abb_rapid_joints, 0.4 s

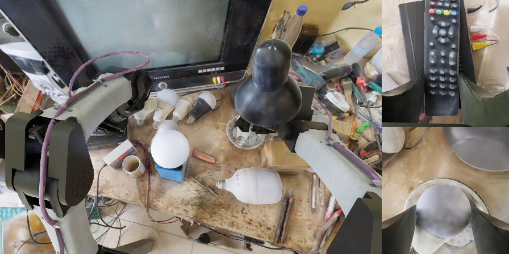R joints 6 115 78 -11 -23 3, 481 -111 54, 57 46 -69, 32 -89 -33, 67. L joints -1 123 96 -76 -48 -108, 370 328 63, -15 75 -65, 98 19 -1, 44. Camera 145 10 628, 44 9 -89, 20 -98 0
T_ROB_R: MoveAbsJ [5.8,115.4,78.2,-11.2,-23.3,2.8], vmax, fine, tool0;
T_ROB_R: g_MoveTo 67.5;
T_ROB_L: MoveAbsJ [-0.5,123.5,95.7,-76.3,-48.1,-107.8], vmax, fine, tool0;
T_ROB_L: g_MoveTo 43.6;

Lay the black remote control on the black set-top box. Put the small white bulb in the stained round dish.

T_ROB_R: MoveAbsJ [5.7,115.4,78.0,-11.1,-23.2,3.0], vmax, fine, tool0;
T_ROB_R: g_MoveTo 82.5;
T_ROB_L: MoveAbsJ [-0.7,123.5,95.7,-76.5,-48.6,-108.0], vmax, fine, tool0;
T_ROB_L: g_MoveTo 55.2;
